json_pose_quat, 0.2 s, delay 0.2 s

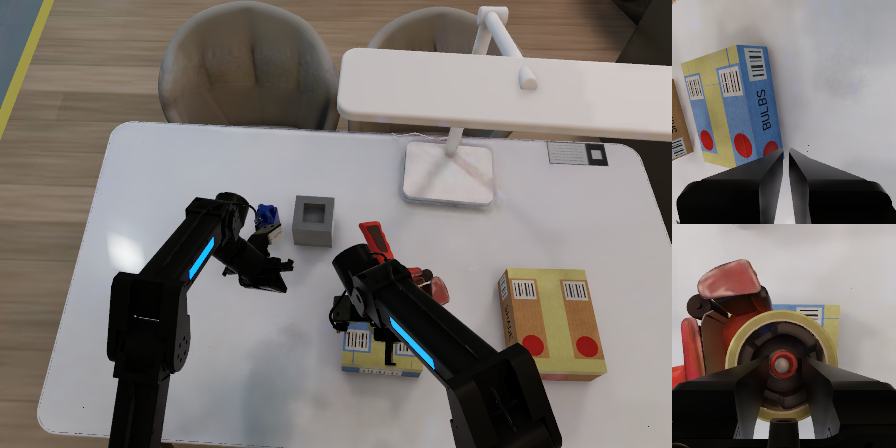R 380 -124 218, 22 -28 -93, -97 3 -24, 23. L 451 96 156, -16 -55 -82, 19 80 -57, 0. Camera 67 -26 1104, 49 2 -87, 3 -100 -1
{"right": {"position": [0.380, -0.124, 0.218], "rotation": [0.015, 0.671, -0.718, 0.183], "gripper": 0.023}, "left": {"position": [0.451, 0.096, 0.156], "rotation": [0.046, -0.117, -0.946, 0.298], "gripper": 0.000}}

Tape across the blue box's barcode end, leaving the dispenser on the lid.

{"right": {"position": [0.382, -0.107, 0.235], "rotation": [-0.068, 0.385, -0.900, 0.191], "gripper": 0.000}}
